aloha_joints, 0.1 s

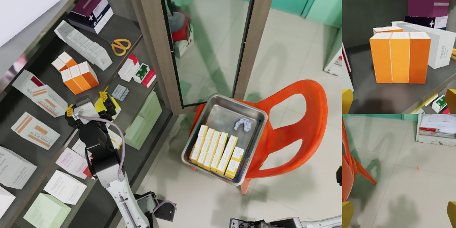R joints -64 91 94 -61 -49 -48, 275 -498 299, 84 3 -54, 2 -100 -3, 94. L joints 36 66 98 -34 -2 0, 258 428 526, 78 62 -4, 62 -78 -1, 93. Camera -19 -5 1251, 36 19 -91, 23 -97 -11
[0.634, 1.145, 1.703, -0.600, -0.028, 0.002, 0.99, -1.113, 1.585, 1.645, -1.067, -0.861, -0.839, 1.00]

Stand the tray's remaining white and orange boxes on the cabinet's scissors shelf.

done
